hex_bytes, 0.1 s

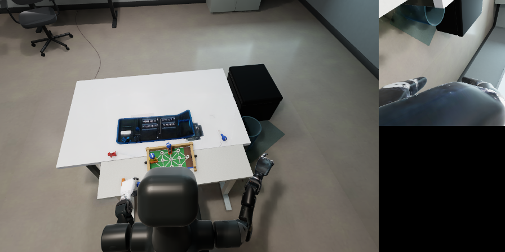R 486 1109 529, 37 59 72, 12 -80 59, 46, tips -34 82 169, -36 147 180, -33 94 115, -52 94 112, -70 99 108. L -289 1217 398, 41 83 39, -33 -27 90, 53, tips 3 83 166, 5 155 179, 14 99 111, 32 102 111, 50 107 111. Camera 1237, 1 82 57, 100 -2 0

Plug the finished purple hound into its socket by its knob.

80580080180080080065A8008008008008008008008008008008008008008008008057F87FA7F38087F0BCD8028187FB8037A77F8800800800800800800800800800
